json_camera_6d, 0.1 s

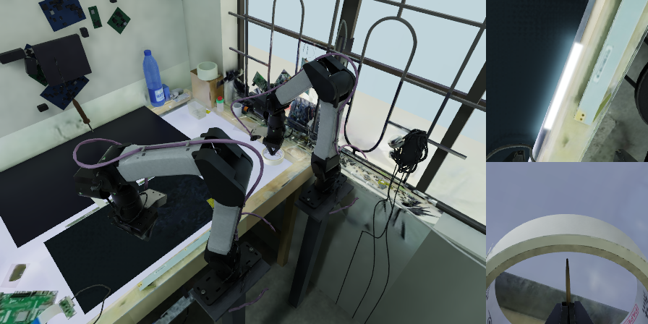R 116 -38 1247, -2 72 70, 34 -65 68, 0. L -265 185 822, 0 73 68, 90 29 -32, 39. Camera 856, 0 -73 -69
{"right": {"position": [0.116, -0.038, 1.247], "rotation": [-0.939, -0.253, 0.232, 0.343, -0.649, 0.679], "gripper": 0.000}, "left": {"position": [-0.265, 0.185, 0.822], "rotation": [0.431, -0.613, 0.662, 0.902, 0.290, -0.319], "gripper": 0.039}}

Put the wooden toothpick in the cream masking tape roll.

{"right": {"position": [0.117, -0.027, 1.254], "rotation": [-0.940, -0.237, 0.244, 0.340, -0.640, 0.689], "gripper": 0.000}, "left": {"position": [-0.264, 0.185, 0.822], "rotation": [0.431, -0.613, 0.662, 0.902, 0.290, -0.319], "gripper": 0.039}}
